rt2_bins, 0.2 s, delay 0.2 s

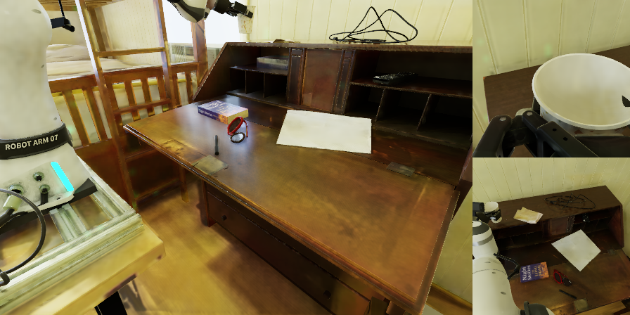R 894 171 348, 85 -37 -37, -40 -92 1, 79. Camera -37 -623 299, 63 61 -49, 68 -73 -3

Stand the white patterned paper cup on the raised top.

0 127 129 122 128 128 128 24
